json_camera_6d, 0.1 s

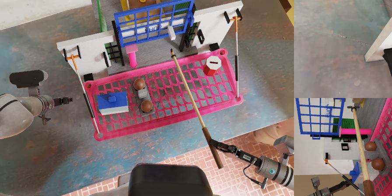R 208 142 708, -88 -38 28, 15 34 93, 16. L -317 9 849, 1 -7 100, 99 -11 -1, 49. Camera 992, 0 -29 -96
{"right": {"position": [0.208, 0.142, 0.708], "rotation": [0.447, -0.862, 0.238, 0.154, 0.336, 0.929], "gripper": 0.016}, "left": {"position": [-0.317, 0.009, 0.849], "rotation": [-0.107, -0.992, -0.068, 0.994, -0.106, -0.013], "gripper": 0.049}}

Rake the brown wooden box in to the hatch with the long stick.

{"right": {"position": [0.191, 0.140, 0.710], "rotation": [0.397, -0.868, 0.298, 0.125, 0.373, 0.920], "gripper": 0.000}, "left": {"position": [-0.317, 0.009, 0.849], "rotation": [-0.107, -0.992, -0.067, 0.994, -0.106, -0.015], "gripper": 0.050}}
